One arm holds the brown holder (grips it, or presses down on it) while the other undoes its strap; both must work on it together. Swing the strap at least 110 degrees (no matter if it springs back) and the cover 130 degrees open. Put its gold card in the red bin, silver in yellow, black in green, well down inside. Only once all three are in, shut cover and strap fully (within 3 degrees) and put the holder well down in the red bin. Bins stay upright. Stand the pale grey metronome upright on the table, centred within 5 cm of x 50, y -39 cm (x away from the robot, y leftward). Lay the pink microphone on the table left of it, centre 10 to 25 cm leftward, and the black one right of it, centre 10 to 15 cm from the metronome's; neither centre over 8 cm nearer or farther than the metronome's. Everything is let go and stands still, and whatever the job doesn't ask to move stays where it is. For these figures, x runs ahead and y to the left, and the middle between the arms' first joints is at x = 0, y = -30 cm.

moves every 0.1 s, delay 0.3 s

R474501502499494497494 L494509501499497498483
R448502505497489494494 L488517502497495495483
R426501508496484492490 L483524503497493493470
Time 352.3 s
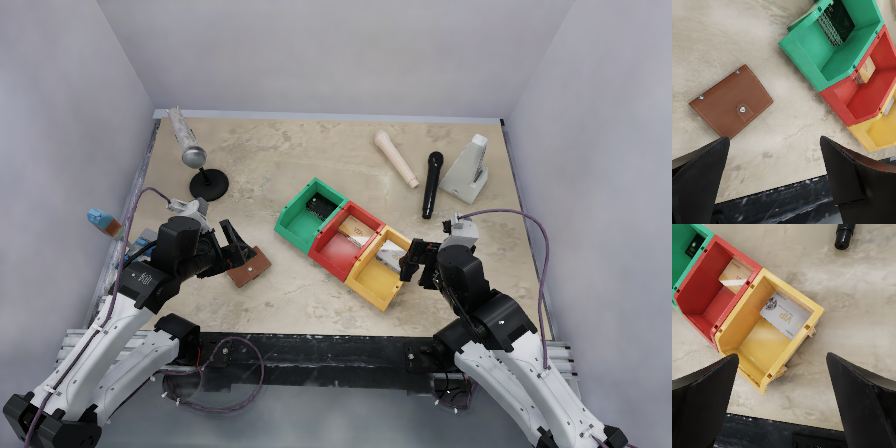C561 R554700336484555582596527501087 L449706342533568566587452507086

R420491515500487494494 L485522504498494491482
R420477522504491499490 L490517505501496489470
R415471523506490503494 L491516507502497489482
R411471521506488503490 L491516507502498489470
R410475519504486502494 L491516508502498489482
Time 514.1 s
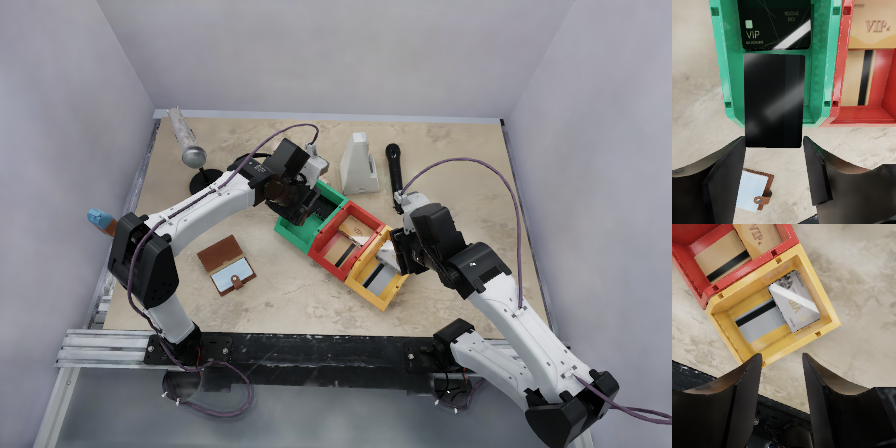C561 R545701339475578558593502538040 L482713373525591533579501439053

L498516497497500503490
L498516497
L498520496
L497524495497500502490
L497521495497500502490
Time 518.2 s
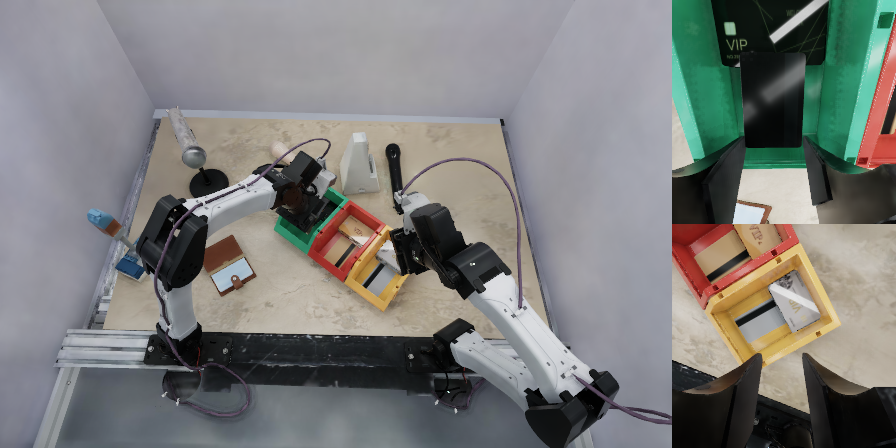C561 R545701339475578558593502538040 L484729375522593529579501439053

L493507491496500503514
L493507491496500503500
L493506491496500503500
L496500496499500501490
L499496499500500500489
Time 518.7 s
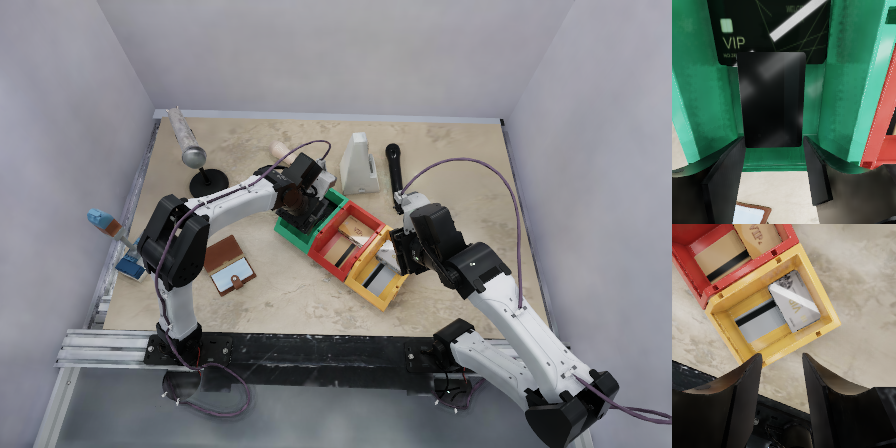C561 R545701339475578558593502538040 L483732374520594526579501439065

L499496499501500500492
L500494501
L501494502
L501494502
L502494502502500499509
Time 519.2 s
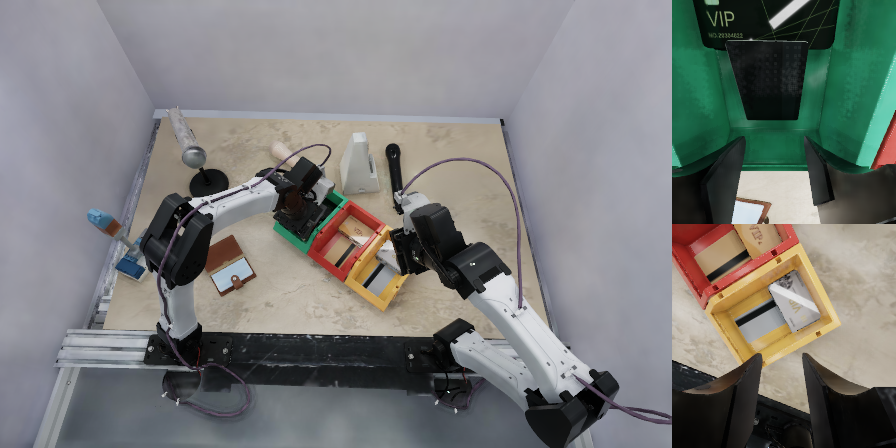C561 R545701339475578558593502538040 L482733372517596524579501439055

L502493502502500498509
L502493502502500498507
L502493502
L501493502
L501493502
R478501499500499500500 L501479502503500498500
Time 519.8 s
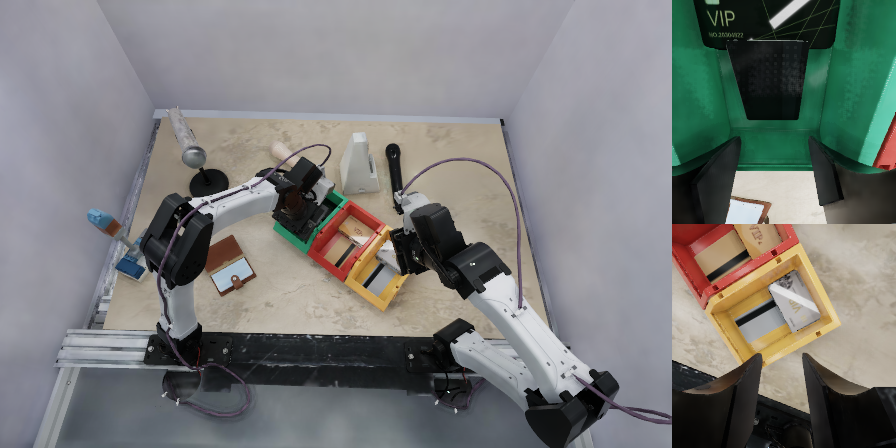C561 R545701339475578558593502538040 L482734372517596524579501439063

R456503498500497500500 L501463502504500497500
R437503498500497500500 L501448502506500496500
R433499504501501500500 L502432503508500494500
R432491510504504503500 L497423498509495494500
R430483513506505506500 L492420492508490494500
R428481513507505507500 L477438480505486491491
R427484511505504506500 L464457471503483487491
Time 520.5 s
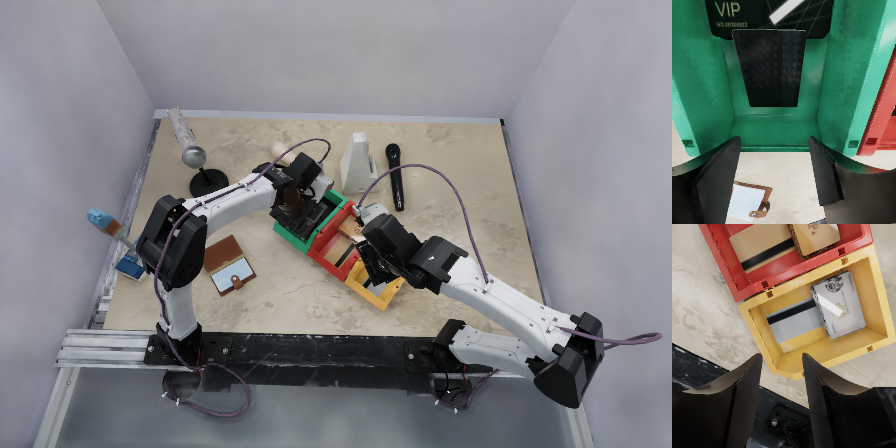C561 R525708335475584548587499549040 L481724372518595524579501439063

R427487509505503505500 L451477465501482483481
R428488508504502505500 L445488466500480480488
R428488507504501504500 L450492471502481476480
R428488507503501504500 L457493474504482473487
R428489506503500503500 L460494474505484472479
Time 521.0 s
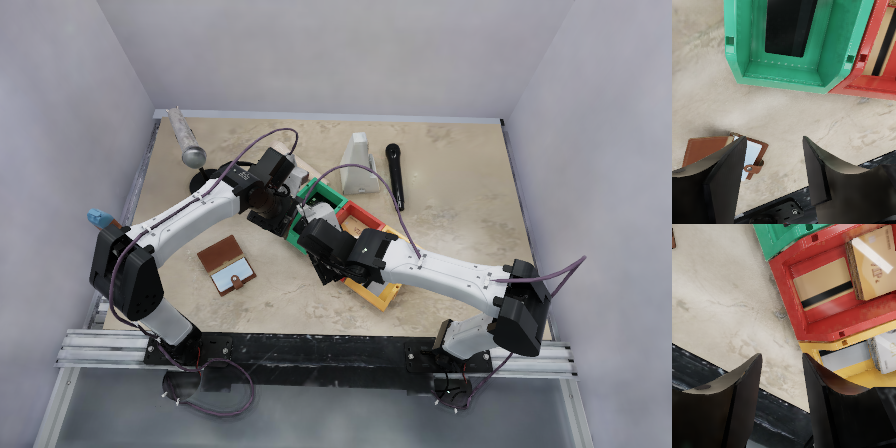C561 R497708336472583548586499551040 L464713359520594528589494455044

R431491505502500502500 L461493475505485472487
R435493503502500501500 L461494474505487473481
R439496502501500499500 L461496472505490474489
R450502501500500497500 L468503472504492475484
R459508500499500496500 L476509472504495476492
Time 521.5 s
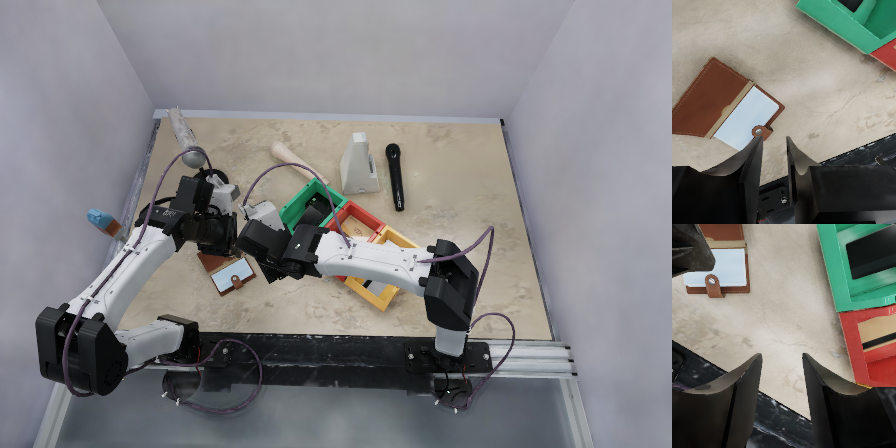C561 R467708337467581547584503554040 L441715347534587536594470484016

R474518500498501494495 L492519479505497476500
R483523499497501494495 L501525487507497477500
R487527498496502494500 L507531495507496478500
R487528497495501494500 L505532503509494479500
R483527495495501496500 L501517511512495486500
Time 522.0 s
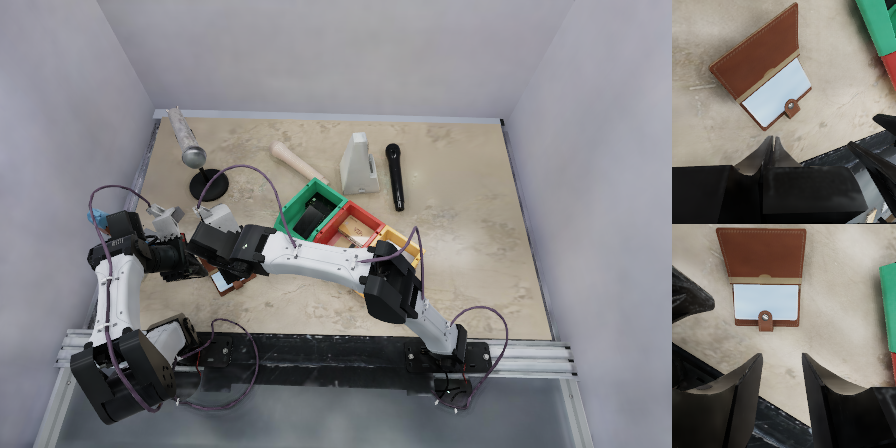C561 R448715338468583545583502556036 L426724336546578541584447507000

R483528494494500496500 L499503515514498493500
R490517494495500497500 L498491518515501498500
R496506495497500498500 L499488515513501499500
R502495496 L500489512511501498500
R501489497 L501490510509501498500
